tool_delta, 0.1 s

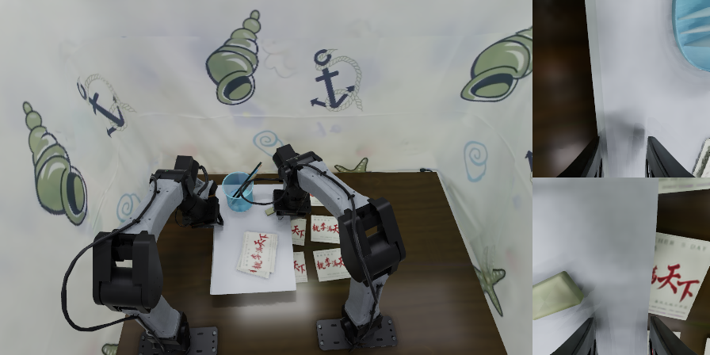R 40 822 422, -18 98 -3, 98 18 2, 34. L -163 817 399, 36 93 3, 93 -36 1, 28. Camera 910, -2 83 56, 100 2 0

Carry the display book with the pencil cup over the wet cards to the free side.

R495532475516500489500 L497591513486500497500
